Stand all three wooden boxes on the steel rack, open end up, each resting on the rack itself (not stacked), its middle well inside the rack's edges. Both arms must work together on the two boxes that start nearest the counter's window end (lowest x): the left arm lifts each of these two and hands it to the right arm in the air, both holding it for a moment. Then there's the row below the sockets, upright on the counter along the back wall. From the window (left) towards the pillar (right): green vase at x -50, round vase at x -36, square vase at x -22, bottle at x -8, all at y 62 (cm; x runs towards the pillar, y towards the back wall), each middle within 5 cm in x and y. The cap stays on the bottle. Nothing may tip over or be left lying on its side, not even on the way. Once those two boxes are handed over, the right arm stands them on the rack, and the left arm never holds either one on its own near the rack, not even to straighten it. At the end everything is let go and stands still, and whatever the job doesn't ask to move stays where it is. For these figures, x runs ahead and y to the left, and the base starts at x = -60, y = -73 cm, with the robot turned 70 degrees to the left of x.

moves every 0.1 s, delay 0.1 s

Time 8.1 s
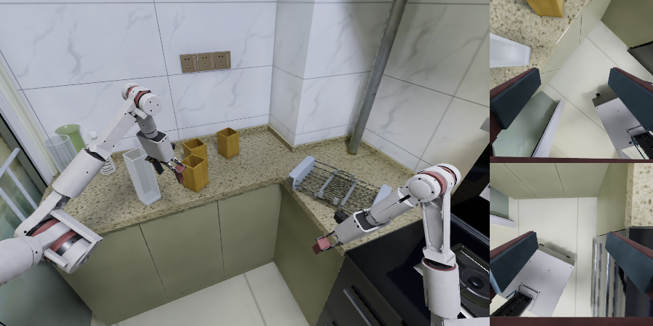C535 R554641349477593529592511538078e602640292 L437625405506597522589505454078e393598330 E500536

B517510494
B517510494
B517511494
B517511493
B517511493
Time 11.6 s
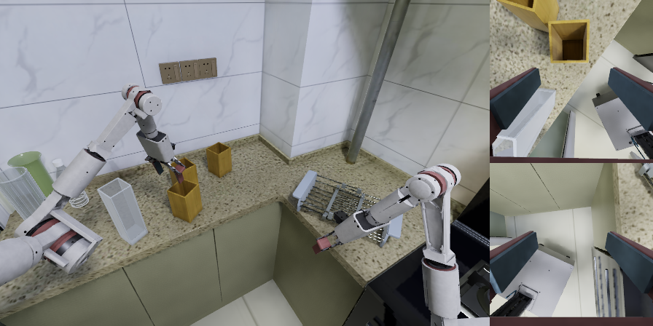C536 R555645347477593529591511540078e604644290 L437629401505597522589505455078e395602325 E500536

B517511494
B517510494
B517510493
B517510493
B517511493
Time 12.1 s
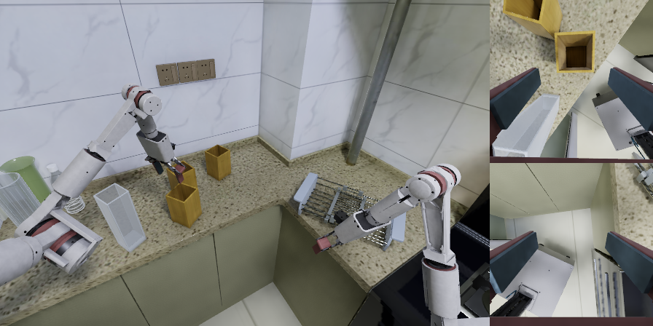C536 R557642354477593529592511539078e605641297 L440626409505597522589505455078e396599334 E500536

B516511494
B512508495
B508506497
B504503499
hold
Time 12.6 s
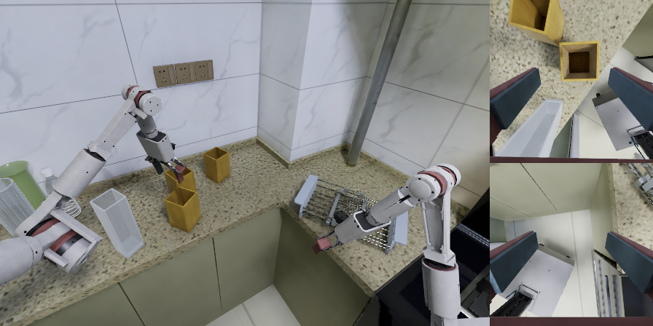C536 R557645345477593529592511539078e605644287 L440629400506597522589505455078e396603324 E500536

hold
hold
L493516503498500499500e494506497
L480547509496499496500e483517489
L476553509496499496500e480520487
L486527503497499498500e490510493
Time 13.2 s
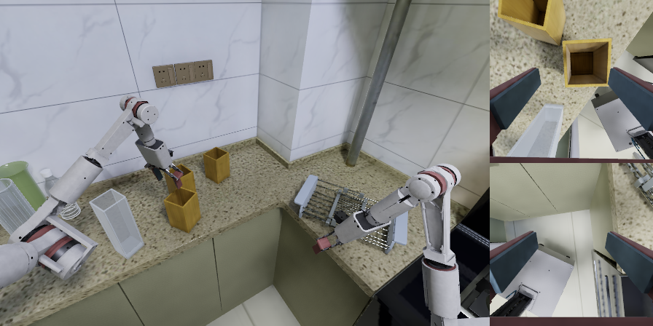C536 R557645345477593529592511539078e605644287 L434645402509598518589500455078e393606322 E500536

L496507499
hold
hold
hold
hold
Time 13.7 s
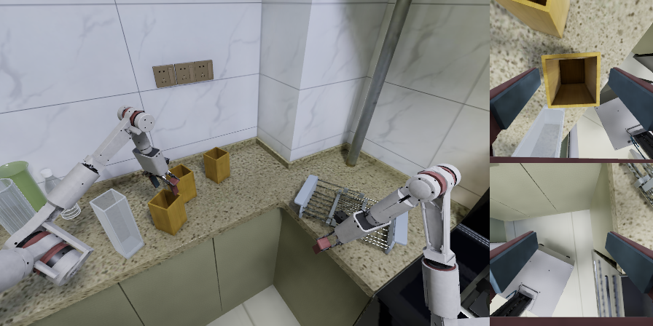C536 R557645345477593529592511539078e605644287 L432646402510598517590499455078e390608321 E500536

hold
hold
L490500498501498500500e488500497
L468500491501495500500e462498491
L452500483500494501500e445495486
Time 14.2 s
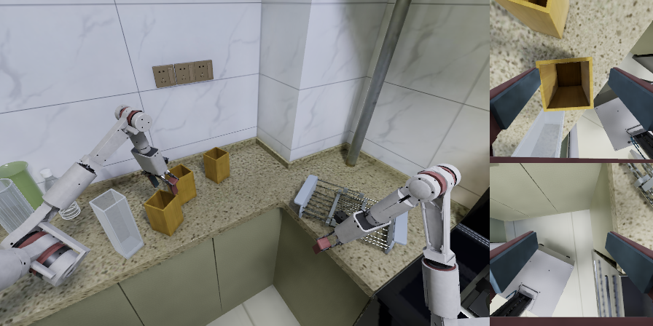C536 R557645344477593529592511538078e605644287 L425645400510598519591499459078e383607319 E500536

L460501484500495501500e455494487
L481501493e480497494
L494501499
hold
hold
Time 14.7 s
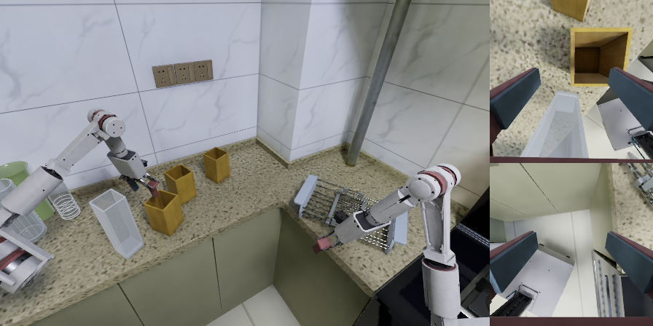C536 R557645345477593529592511539078e605644287 L416645397508598519593500462078e371607316 E500536

hold
L501506500500500500463
L501512501499500500463
L501514500499500500473
L502514500500500500492
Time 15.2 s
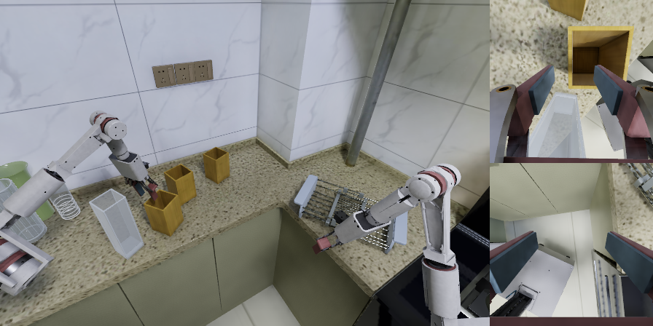C536 R557645345477593529592511539078e605644287 L417649397509598518593499462040e371608315 E500536

L501512500
L501511500
L501513501
L501514500
L501513500
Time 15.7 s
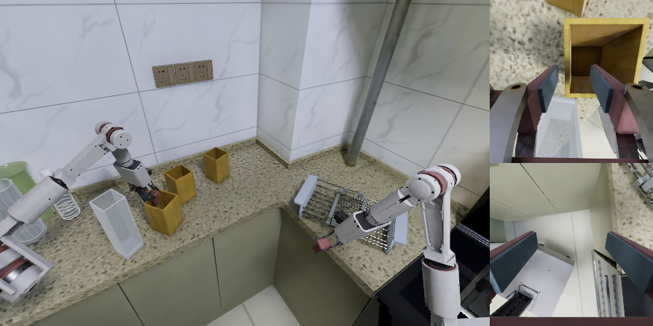C536 R557645345477593529592511539078e605644287 L418656398509598518593499462040e372611314 E500536

L501511500
L500506500
L500502500500500500460
L500501500500500500460
L500500500500500500473
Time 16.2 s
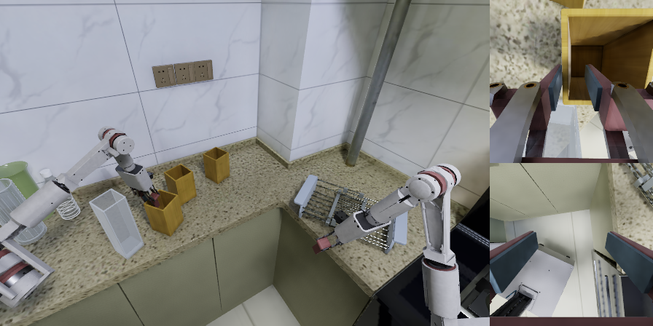C536 R557645345477593529592511539078e605644287 L418658398508598519593499463008e372612313 E500536

L500500500500500500492
L500500500500500500495
L500500500500500500495
L500500500500500500495
L500494500
L500488500
L501486500
L500486501
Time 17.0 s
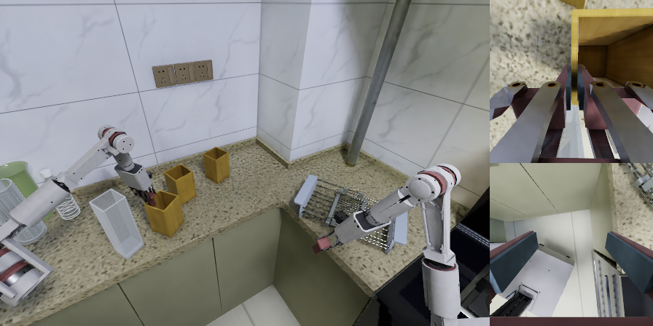C536 R557645344477593529592511539078e605644287 L417655397508598518593500462006e372610314 E500536

L500486501
L500486500
L500488501
L500494501
L500498500
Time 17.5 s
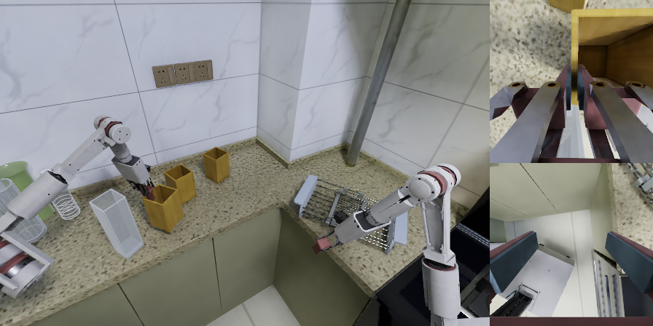C536 R557645345477593529592511539078e605644287 L417650397508598518592500462006e373608316 E500536

hold
hold
L518500494500502500495e506501502
L562500476500509500495e522504507
L608500451499516500495e541507511
L630498427499521500495e554508513
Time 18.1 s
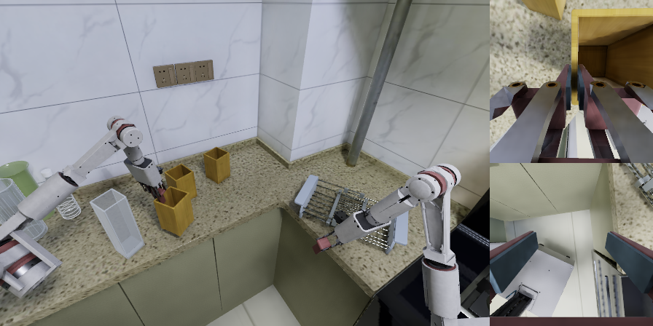C536 R557645345477593529592511539078e605644287 L450649382511598516585499448006e384609318 E500536

L623493413501523500495e556507510
L596493417501520500495e548504506
L557495444500513499495e532502503
L521498478500505500495e512501501
L503499496
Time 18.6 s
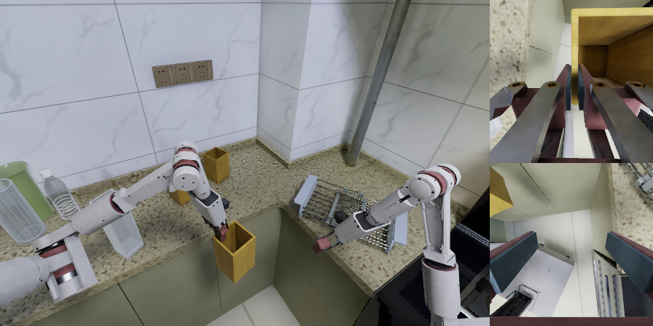C536 R557645344477593529592511539078e605644287 L485647352515598512570499428006e401611321 E500536

hold
hold
hold
hold
R484497505502496501500e495498504
R445487516508489502500e479492515
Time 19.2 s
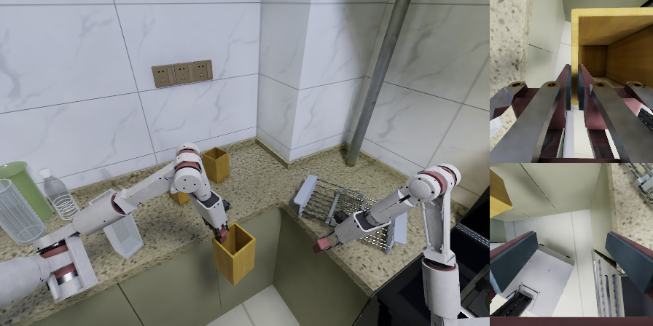C536 R551644347475592531590510542078e600642291 L484647352514598512570499429006e402611321 E500536

R405477521513482502500e463484526
R384472515515477502500e456478530
R394473506514479501500e460477526
R431483499509486500500e473484517
R472493498504494500500e489494506
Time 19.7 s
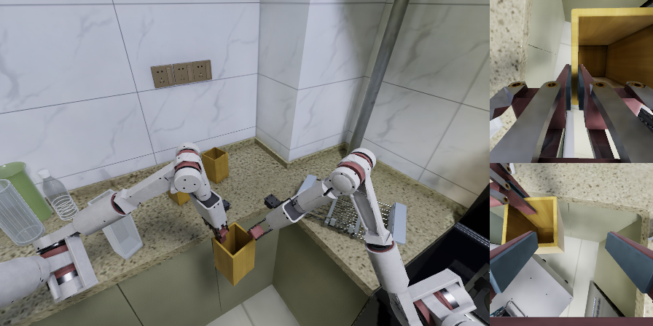C536 R504633352460583540571501570078e587636300 L484647352514598512570499429006e402611321 E500536

R495499499
hold
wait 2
L503484498e505493504
L508456492e517478512
L509451490e519476513
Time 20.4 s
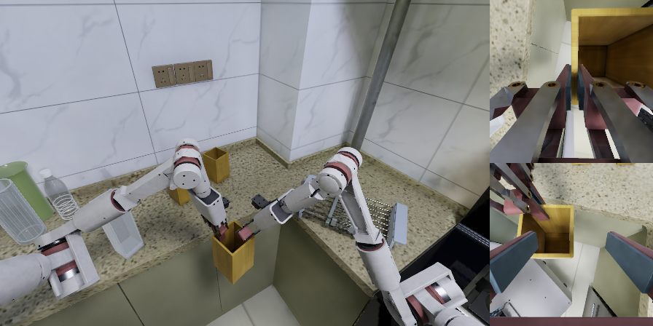C536 R503632352460583540571500570078e585634301 L485638351513598513571499429006e403609322 E500536

L506475496e510488506
L502495500
hold
hold
hold
R500500500500500500460
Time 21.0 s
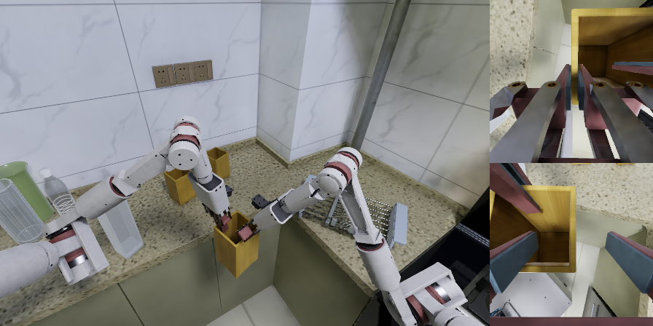C536 R503632352460583540571500570074e585634301 L486632350514598513570499429006e408604325 E500536

R500500500500500500460
R500500500500500500460
R500500500500500500460
R500500500500500500467
R500500500500500500482
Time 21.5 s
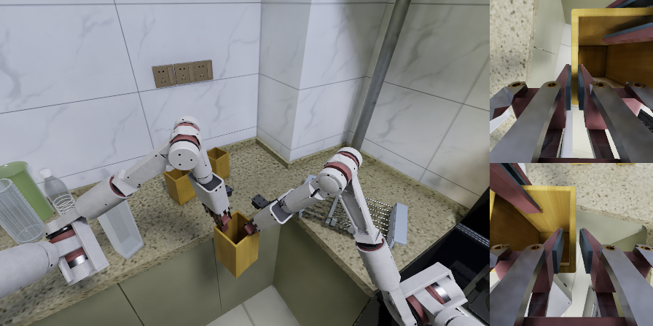C536 R503632352460583540572501570006e585634301 L486632350514598513570500429006e408604325 E500536

hold
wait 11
L500500500500500500535
L500500500500500500535
L500500500500500500527
L500500500500500500509
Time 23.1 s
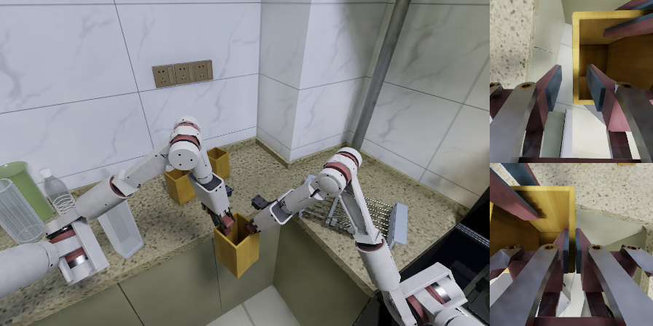C536 R503633352461583540570499571006e585634301 L486632350514598513571499429039e408604325 E500536

hold
hold
hold
L499494500
L499488500
L499486499
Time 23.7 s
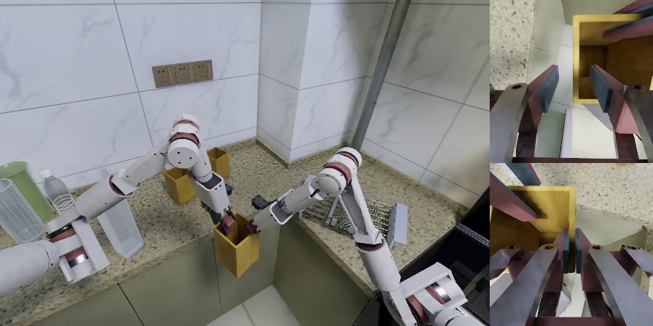C536 R503633352461583540571500571006e585634301 L486629350514598513571499429039e409603325 E500536

L499486499e511502499
L500490500e511505498
L502490499
L499488499
L499486499
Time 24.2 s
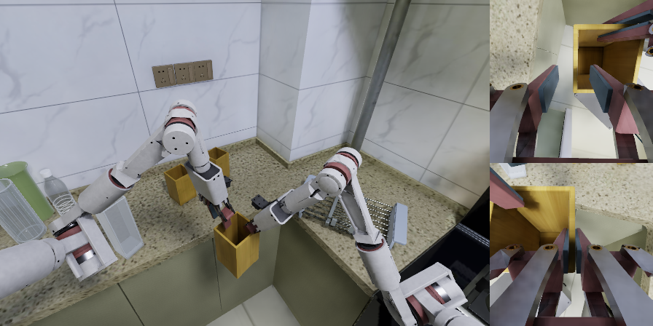C536 R503633352461583540571500571006e585634301 L486622350514598513571499429039e412601326 E500536

L499486499
L500490499
L500496500
hold
hold
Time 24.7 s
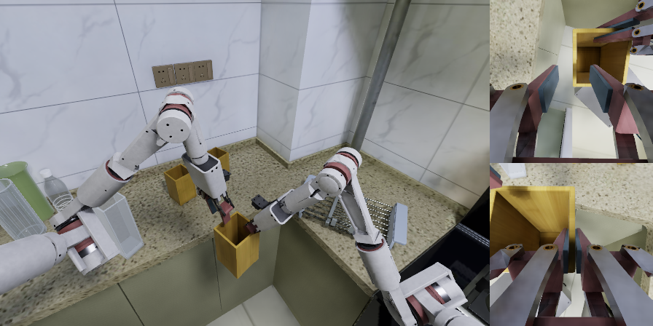C536 R504633353461583540572500569006e589633302 L486619349514598513571499429039e413599327 E500536

hold
R517501517499508500496e506499502
R563502555499527499496e523495508
R615499586499546498496e540489512
R647493588500555499496e547485513
R644489567502550500496e545486509
R598490535502532500496e531490505
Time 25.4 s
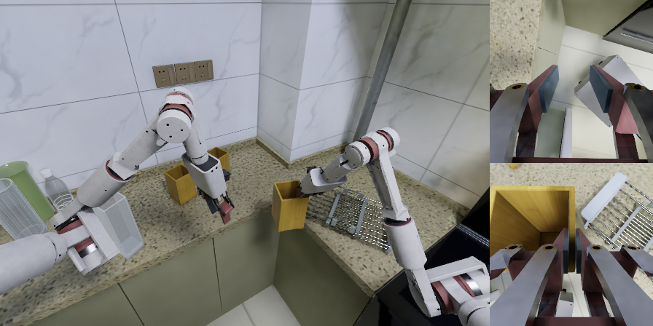C536 R568630390505583556600499493006e602630305 L486619349514598513571499429039e413599327 E500536

R539495512501512500496e512496502
R506499502
hold
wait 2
R541501514500513500496e511496502
R619501533500535500496e532488503
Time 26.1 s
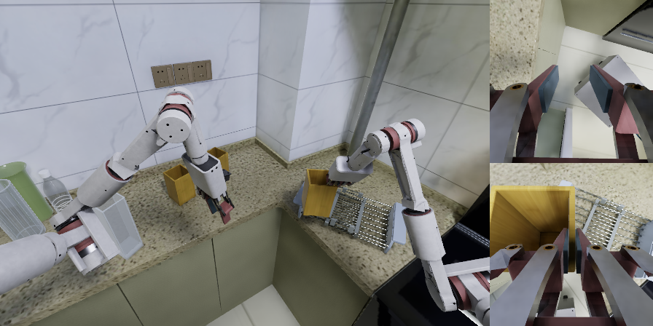C536 R586630396516583554596499472006e611627306 L485619349514598513571499429039e413599327 E500536

R633500528500538500496e536486503
R567500509499518500496e518492501
R512499501500503501496
hold
hold
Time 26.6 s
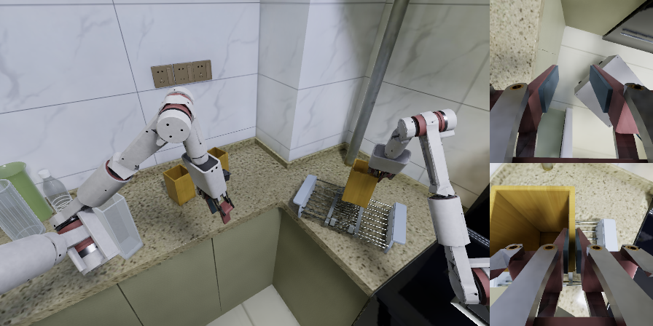C536 R614630400530583548586499448006e618624306 L486619349514598513571499429039e413599327 E500536

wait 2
R497506500
R493510500
R492512500
R494510500
R497511500
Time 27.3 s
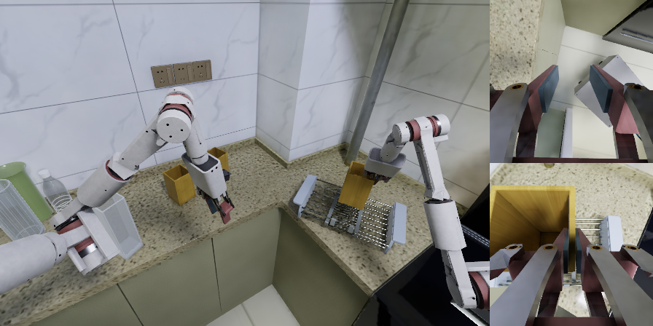C536 R611634401529583548586500448006e616627305 L486619349514598513571499429039e413599327 E500536

R499513500e492510494
R500514500e492510493
R499516499
R500515499
R500509499
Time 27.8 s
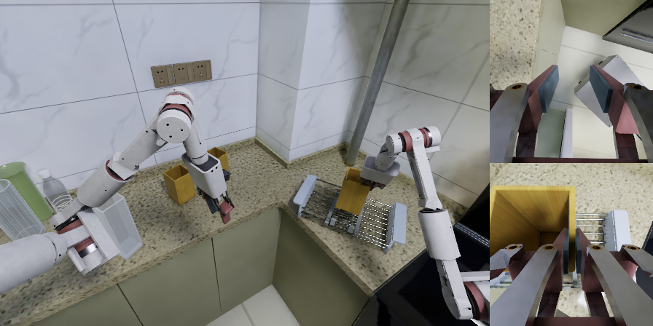C536 R610641401529583548586500449006e614631301 L486619349514598513571499429039e413599327 E500536

R500509499
R500512500
R501514500
R501515500
R500515499
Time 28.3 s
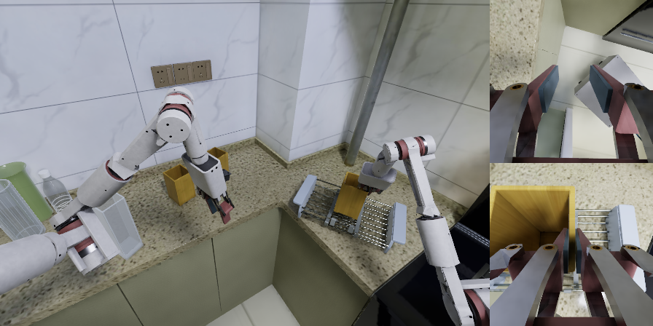C536 R610647401529583548586500449006e614633299 L486619349514598513571499429039e413599327 E500536

R500509499
R500507499
R500508500
R500508500
R500507499
